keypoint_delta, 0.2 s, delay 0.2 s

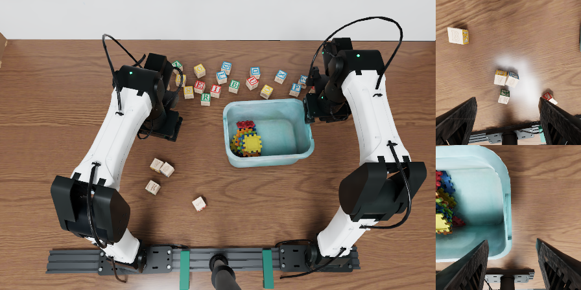R 283 716 340, 2 100 -1, 100 -2 7, 56. L -139 721 297, 0 100 -1, 97 0 -24, 68. Camera 893, 2 94 35, 100 -2 0

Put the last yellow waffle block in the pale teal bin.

R500499500489498499498502500 L500500500505500499496500502
